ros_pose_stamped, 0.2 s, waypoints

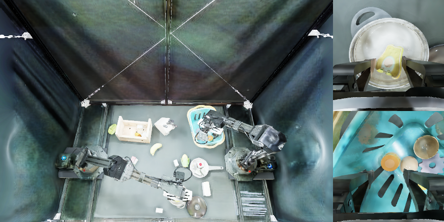R 168 -280 94, -19 -18 -96, 56 79 -26, 44. L -192 -64 37, -4 -3 -100, -13 -99 3, 46. Camera -230 7 1225, 44 -1 -90, 1 -100 1
right_pose: {position: {x: 0.1685, y: -0.2803, z: 0.0935}, orientation: {x: -0.305, y: -0.943, z: 0.117, w: 0.061}}
right_gripper: {position: 0.0435}
left_pose: {position: {x: -0.1921, y: -0.0636, z: 0.0374}, orientation: {x: 0.998, y: -0.064, z: -0.018, w: 0.016}}
left_gripper: {position: 0.0462}

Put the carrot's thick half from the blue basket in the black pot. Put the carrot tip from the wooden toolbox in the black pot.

right_pose: {position: {x: 0.1682, y: -0.2826, z: 0.0918}, orientation: {x: -0.306, y: -0.942, z: 0.120, w: 0.067}}
right_gripper: {position: 0.0450}
left_gripper: {position: 0.0025}
